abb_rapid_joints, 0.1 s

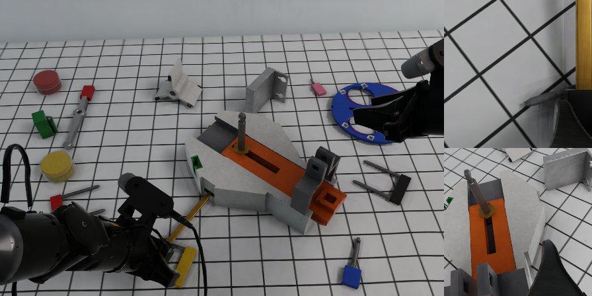R joints 0 92 -56 76 39 -90, 409 -153 180, 56 63 -53, 65 -74 -19, 41. L joints -23 93 -32 -47 10 62, 281 152 19, 38 -32 -87, -62 -79 2, 24. Camera 17 48 581, 64 1 -77, -1 -100 -2
T_ROB_R: MoveAbsJ [0.2,92.5,-56.1,75.8,38.7,-89.8], vmax, fine, tool0;
T_ROB_R: g_MoveTo 40.8;
T_ROB_L: MoveAbsJ [-22.9,93.1,-32.0,-47.4,9.6,61.7], vmax, fine, tool0;
T_ROB_L: g_MoveTo 24.0;

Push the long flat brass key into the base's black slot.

T_ROB_L: MoveAbsJ [-23.1,92.6,-33.0,-48.0,9.2,63.0], vmax, fine, tool0;
T_ROB_L: g_MoveTo 20.5;
